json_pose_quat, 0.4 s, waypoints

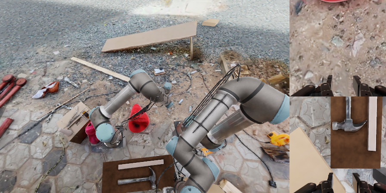R -331 -114 608, 0 -3 -100, 100 1 0, 40. L 396 -213 130, -13 6 -99, 93 34 -10, 42. Camera -194 35 1471, 46 -3 -89, -10 -99 -2
{"right": {"position": [-0.331, -0.114, 0.608], "rotation": [0.010, 0.705, 0.709, -0.011], "gripper": 0.040}, "left": {"position": [0.396, -0.213, 0.130], "rotation": [0.068, -0.572, -0.817, 0.013], "gripper": 0.042}}

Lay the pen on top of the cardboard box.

{"right": {"position": [-0.331, -0.115, 0.608], "rotation": [0.012, 0.706, 0.708, -0.011], "gripper": 0.039}, "left": {"position": [0.353, -0.350, 0.107], "rotation": [0.023, -0.658, -0.753, 0.019]}}
